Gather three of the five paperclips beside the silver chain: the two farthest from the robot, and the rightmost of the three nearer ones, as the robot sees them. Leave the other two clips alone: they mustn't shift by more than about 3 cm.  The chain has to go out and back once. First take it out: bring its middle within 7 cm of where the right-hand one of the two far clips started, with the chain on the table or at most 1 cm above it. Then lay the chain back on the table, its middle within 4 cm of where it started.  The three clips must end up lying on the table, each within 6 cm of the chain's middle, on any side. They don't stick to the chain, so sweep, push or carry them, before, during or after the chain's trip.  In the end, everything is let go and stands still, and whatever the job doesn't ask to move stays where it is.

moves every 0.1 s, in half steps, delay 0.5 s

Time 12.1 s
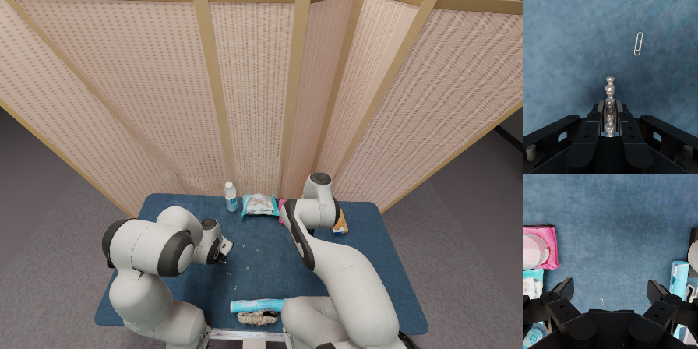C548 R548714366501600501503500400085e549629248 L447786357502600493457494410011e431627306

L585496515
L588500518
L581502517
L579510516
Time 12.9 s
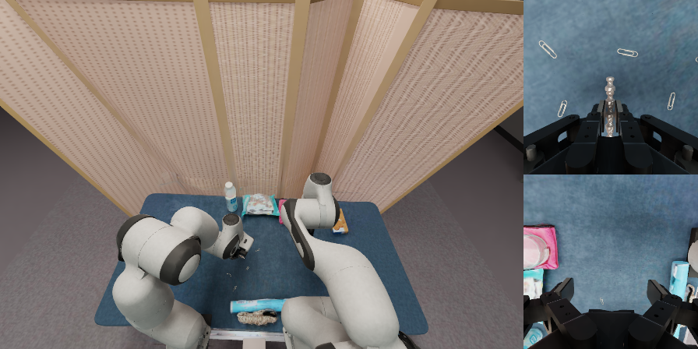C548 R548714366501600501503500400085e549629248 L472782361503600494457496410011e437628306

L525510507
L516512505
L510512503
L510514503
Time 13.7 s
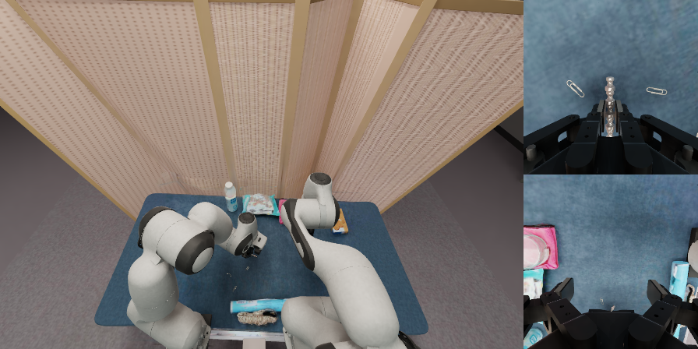C548 R548714366501600501503500400085e549629248 L487787364503600493457495410011e444633314

L501506506
L501500506
L499496507
L501496506
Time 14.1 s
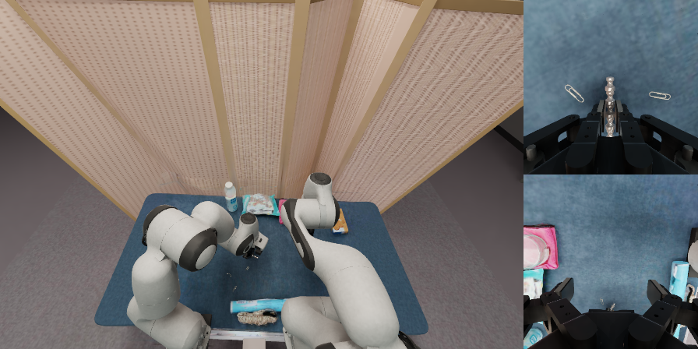C548 R548714366501600501503500400085e549629248 L488789364502600492457494410011e445635317

L501496506
L501496506
L501496506
L501496506
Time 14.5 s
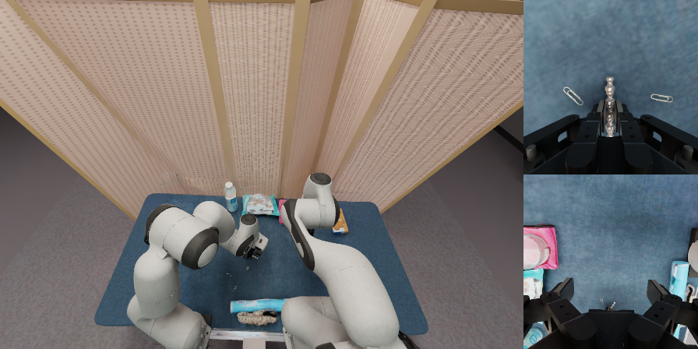C548 R548714366501600501503500400085e549629248 L488791364502600492457493410011e446635318

L501496506
L502496504
hold
hold
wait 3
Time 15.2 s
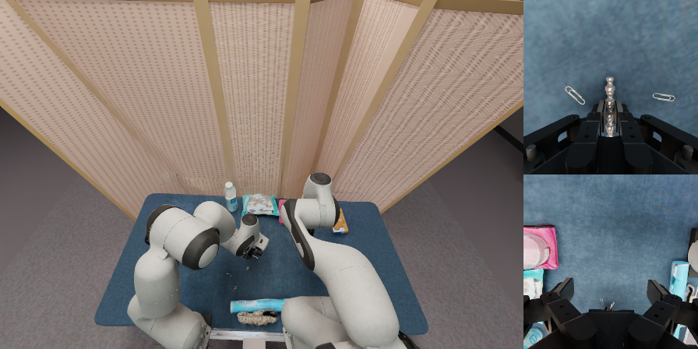C548 R548714366501600501503500400085e549629248 L488790365501600493457494410011e446635318

hold
hold
L492478497
L488458496
L460450489
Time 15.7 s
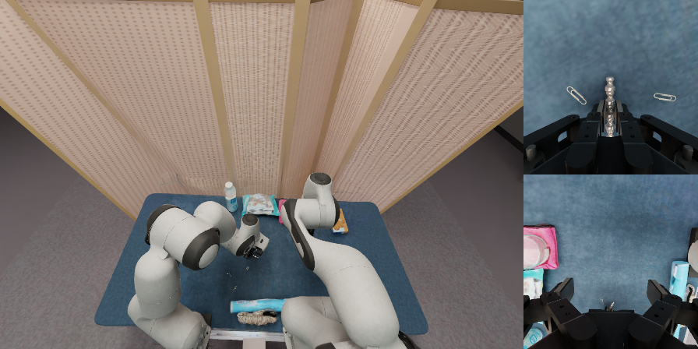C548 R548714366501600501503500400085e549629248 L488790365501600493456494410011e446635317

L431444482
L419448477
L399458467
L393468462
L401476461
L401480461
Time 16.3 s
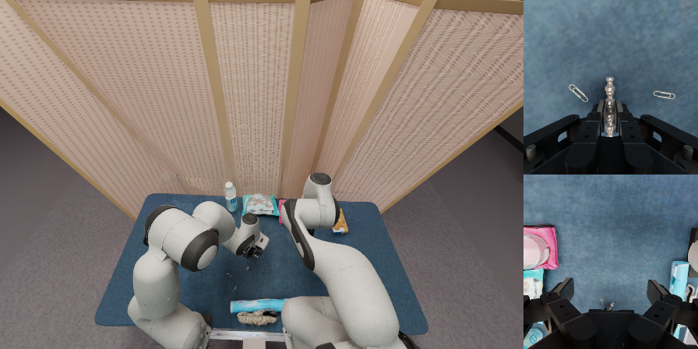C548 R548714366501600501503500400085e549629248 L488788366500600494457495410011e445634316

L400482463
L410482466
L406484465
L403484465
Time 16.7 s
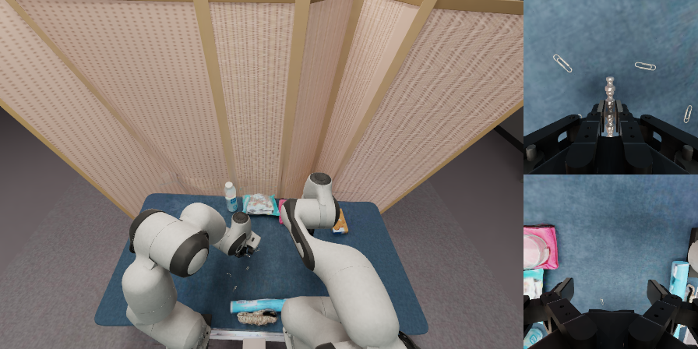C548 R548714366501600501503500400085e549629248 L476785364499600493457494410011e440631311

L412484467
L415490467
L422494470
L431498472
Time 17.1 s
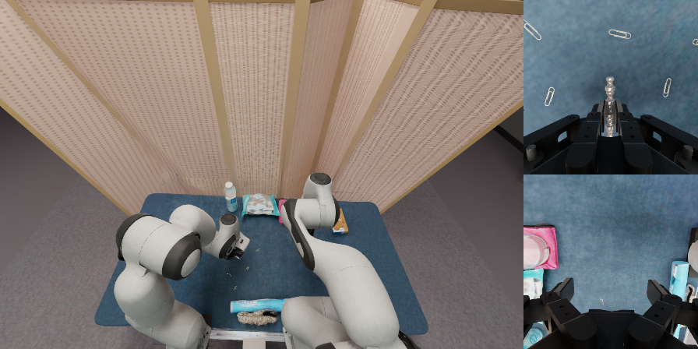C548 R548714366501600501503500400085e549629248 L463784361499600492457493410011e436628307

L440498473
L454496477
L468500480
L475504483
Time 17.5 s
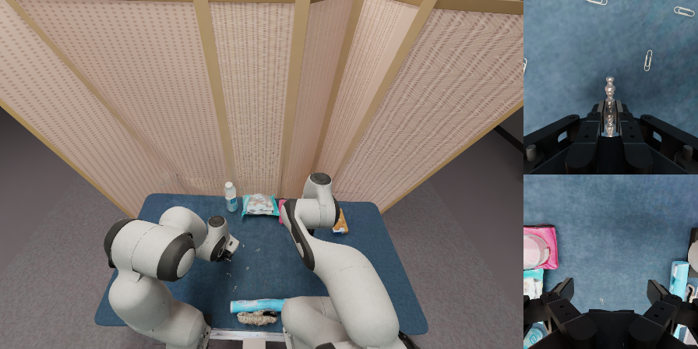C548 R548714366501600501503500400085e549629248 L451785358499600492457493410011e432627305

L479508484
L479512484
L481514485
L483518487
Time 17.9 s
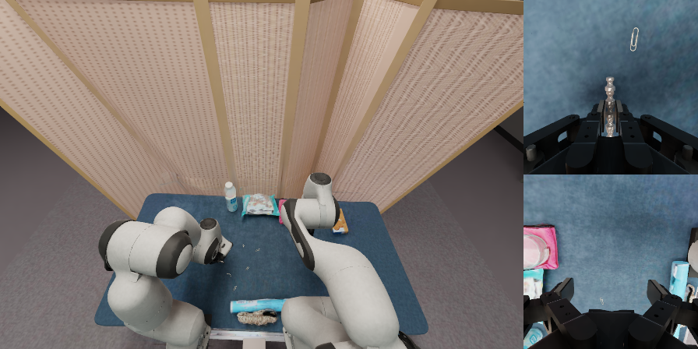C548 R548714366501600501503500400085e549629248 L444786356499600492457493410011e430627305

L484522488
L487522487
L489518489
L489514489
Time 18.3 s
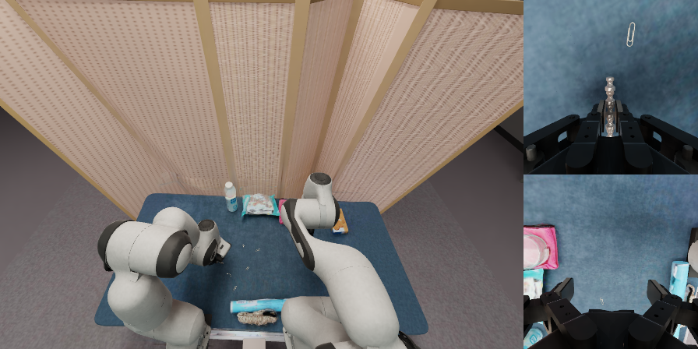C548 R548714366501600501503500400085e549629248 L442787355500600494457494410011e430627305

L489508491
L491506493
L489504494
L489504494
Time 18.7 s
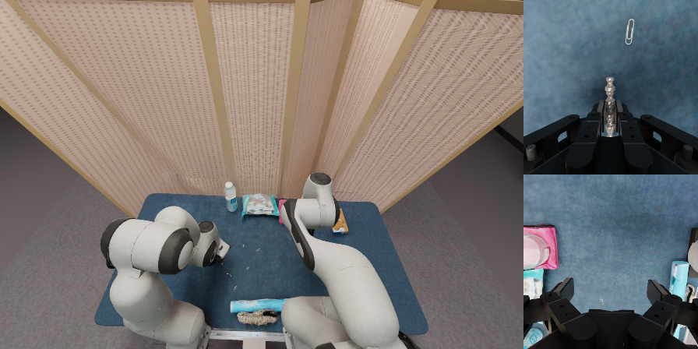C548 R548714366501600501503500400085e549629248 L442788355500600494457494410011e430628307

L489504494
L489504494
L489504494
L491504493
L496504492
L501504493
L503502492
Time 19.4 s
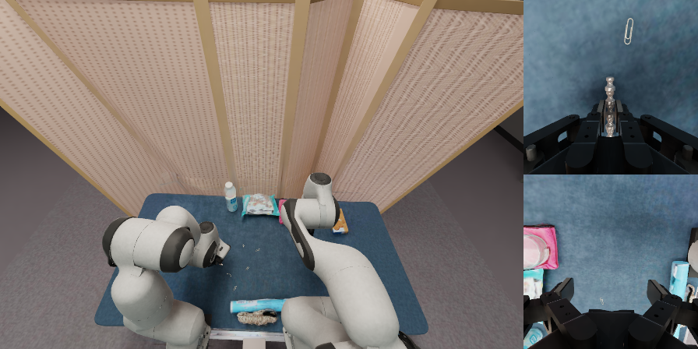C548 R548714366501600501503500400085e549629248 L441789355500600494457494410011e430628308

L504502495
L504502495
L504502495
L504502495
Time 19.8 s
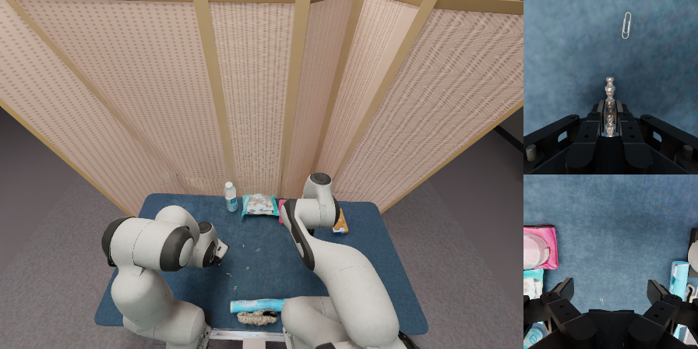C548 R548714366501600501503500400085e549629248 L440789354500600493457494410011e430628309

L504502495
L501500496
hold
hold
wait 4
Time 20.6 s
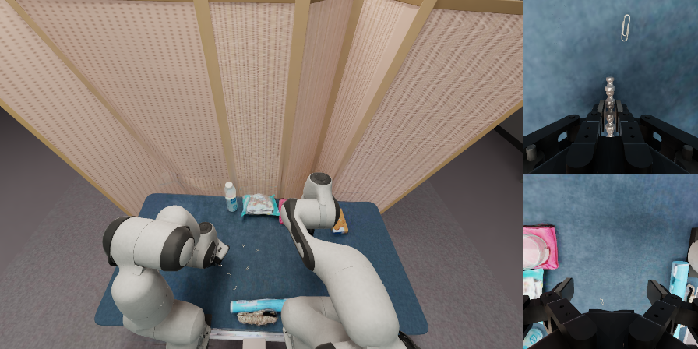C548 R548714366501600501503500400085e549629248 L440790354501600493457494410011e430628309

L501498498500500500519
L501498498500500500519
L500498500500500500519
L500498500500500500509
L502472501
L502446501
L525436517503504500500
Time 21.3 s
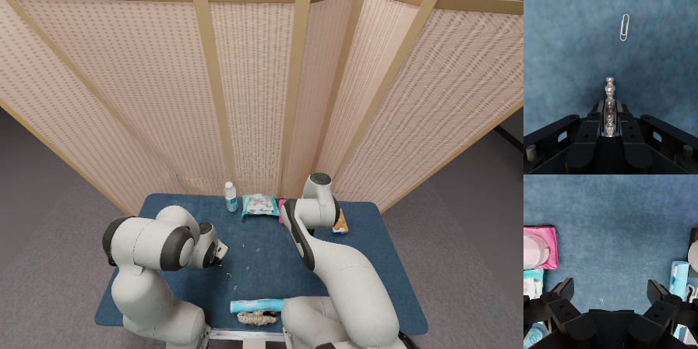C548 R548714366501600501503500400085e549629248 L440790354501600493456494410016e430628309

L547428534503510500500
L561432545506512499500
L575450553504514501500
L583466557504514501500
